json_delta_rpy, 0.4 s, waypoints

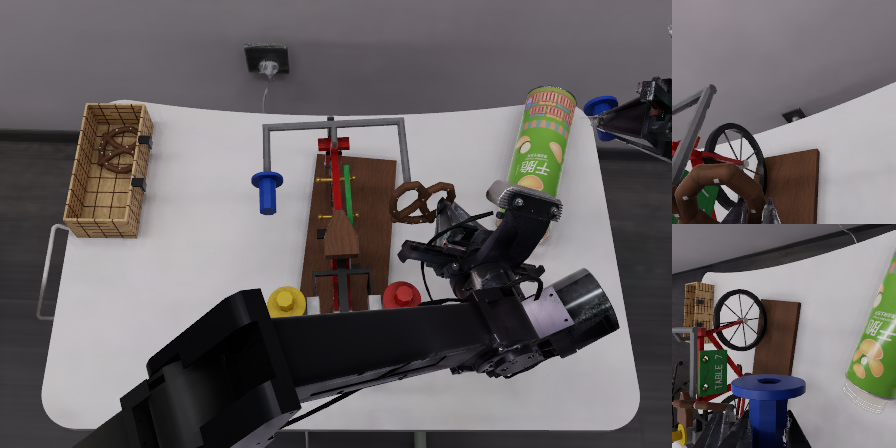R 400 -276 247, 38 67 -64, 4 -70 -71, 17. L 340 -122 177, 93 23 -29, 5 -86 -51, 9. Camera 2 0 866, 42 0 -91, 0 -100 0

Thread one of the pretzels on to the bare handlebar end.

{"right": {"position": {"x": 0.0, "y": 0.0, "z": 0.1}, "rotation": {"roll": -0.1, "pitch": -0.1, "yaw": 0.1}, "grip": 0.00}, "left": {"position": {"x": 40.0, "y": 0.1, "z": 0.0}, "rotation": {"roll": -0.6, "pitch": 0.6, "yaw": -0.6}, "grip": 0.00}}
